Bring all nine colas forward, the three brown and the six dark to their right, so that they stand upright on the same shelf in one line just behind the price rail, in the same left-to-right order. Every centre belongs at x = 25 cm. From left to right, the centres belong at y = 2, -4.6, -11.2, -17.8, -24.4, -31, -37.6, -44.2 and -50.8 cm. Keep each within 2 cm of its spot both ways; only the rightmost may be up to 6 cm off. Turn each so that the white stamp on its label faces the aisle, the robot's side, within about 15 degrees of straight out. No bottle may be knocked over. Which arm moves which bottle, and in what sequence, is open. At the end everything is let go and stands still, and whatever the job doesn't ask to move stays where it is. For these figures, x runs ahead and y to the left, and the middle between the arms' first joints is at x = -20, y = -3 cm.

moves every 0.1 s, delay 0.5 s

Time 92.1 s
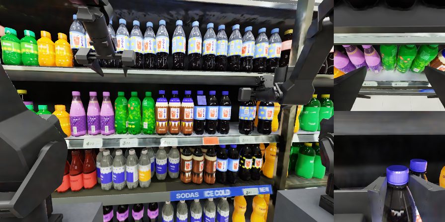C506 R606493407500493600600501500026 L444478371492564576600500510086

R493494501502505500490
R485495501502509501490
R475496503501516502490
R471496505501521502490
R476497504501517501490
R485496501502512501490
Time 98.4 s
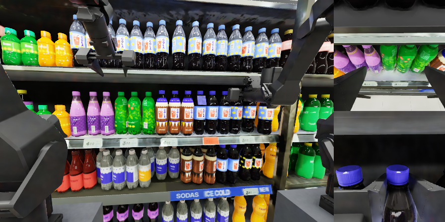C506 R592493410496493600600501504026 L444478371492564576600500510086

R502499500500504500490
hold
hold
hold
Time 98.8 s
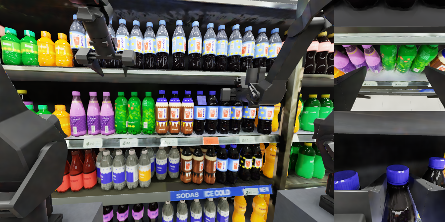C506 R593493410527493596596501473026 L444478371492564576600500510086

R500500500500501500522
R500499499500500500522
R499500493500496500516
R497500487500492500500
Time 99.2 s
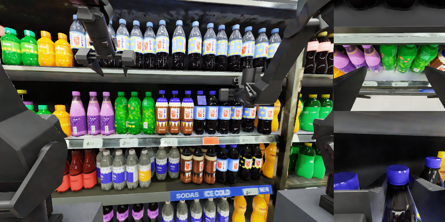C506 R593493410533493594595501467025 L444478371492564576600500510086

R499501479500488499500
R501500474500486499500
R511501478500486499500
R520501485500487499500
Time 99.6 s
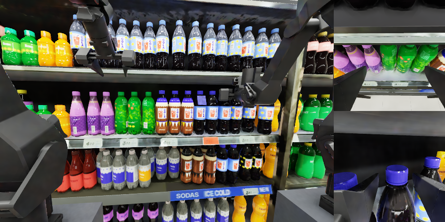C506 R593493410533493594595501467048 L444478371492564576600500510086

R532500499500491499500
R539500510500493499500
R538499518500498499500
R534499520500501500500
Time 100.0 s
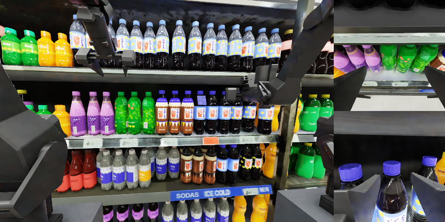C506 R594493402517493598599500483045 L444478371492564576600500510086

R524499516500503500500
R518500510
R508500505
R503499502
